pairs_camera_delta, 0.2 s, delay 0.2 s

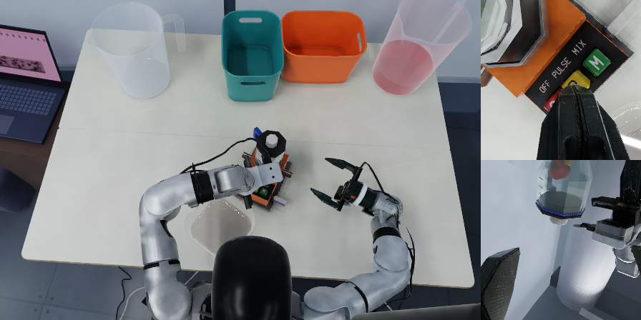R 199 38 893, -89 -46 9, -46 86 -21, 80. L 38 62 944, 29 12 95, 25 95 -19, 0. Camera 990, 1 -41 -91

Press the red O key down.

R: position x=+0 y=+0 z=+0 rotation rx=+0.0 ry=+0.0 rz=+0.0 grip=+1 | L: position x=-9 y=-5 z=+3 rotation rx=+0.1 ry=+0.2 rz=+0.3
